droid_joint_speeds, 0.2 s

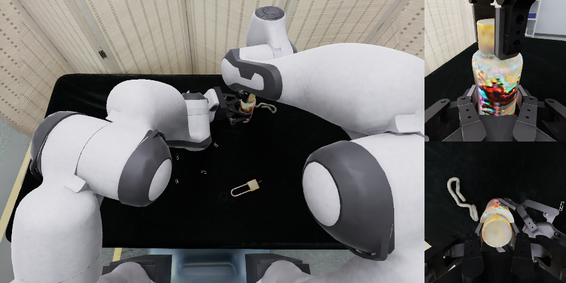R joints 0 22 9 -109 -4 131 101, 618 -159 156, -1 0 -100, -71 70 1, 36. L joints -22 44 -2 -104 -112 128 103, 614 -156 72, 26 -90 -34, -96 -28 1, 52. Camera 135 -25 852, 40 0 -92, -1 -100 -1

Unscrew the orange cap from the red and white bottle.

[-0.15, 0.01, 0.17, 0.00, -0.11, 0.00, -1.78, 1.00, 0.00, -0.01, 0.00, -0.01, 0.00, 0.01, 0.00, 0.85]
